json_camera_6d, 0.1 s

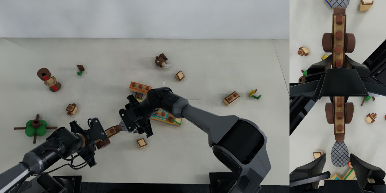R -49 100 786, -43 44 79, -45 -86 23, 69. L -203 172 750, 3 24 97, 49 84 -22, 31. Camera 849, 0 -42 -91
{"right": {"position": [-0.049, 0.100, 0.786], "rotation": [-0.782, 0.257, -0.568, -0.453, -0.860, 0.235], "gripper": 0.069}, "left": {"position": [-0.203, 0.172, 0.750], "rotation": [0.872, -0.481, 0.096, 0.489, 0.844, -0.221], "gripper": 0.031}}

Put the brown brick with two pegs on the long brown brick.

{"right": {"position": [-0.004, 0.085, 0.742], "rotation": [-0.847, 0.180, -0.500, -0.345, -0.902, 0.259], "gripper": 0.069}, "left": {"position": [-0.204, 0.173, 0.750], "rotation": [0.885, -0.455, 0.094, 0.464, 0.856, -0.229], "gripper": 0.000}}
